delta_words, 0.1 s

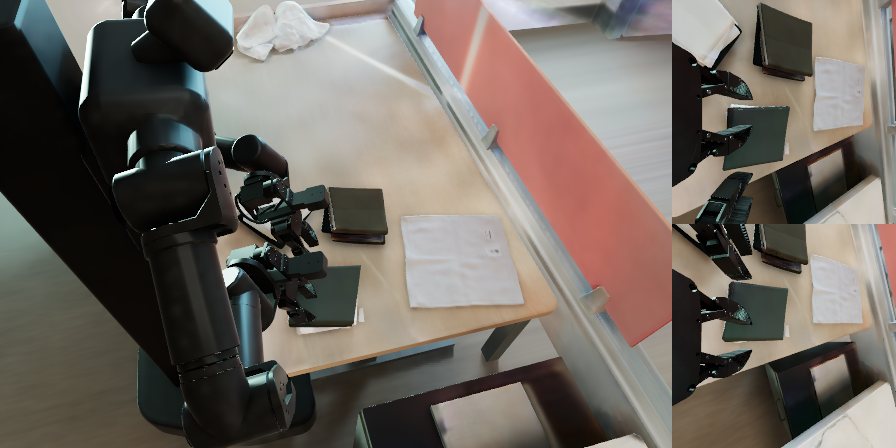R -57 985 478, 42 91 4, -1 5 -100, 48. L -56 985 629, 42 90 -5, -1 -5 -100, 48. Camera 1122, 0 81 59, 100 0 0

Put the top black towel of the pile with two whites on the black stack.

R right 1 down 1 away 2 tipaway 0 open 1 L right 2 down 1 near 1 tipaway 0 open 1
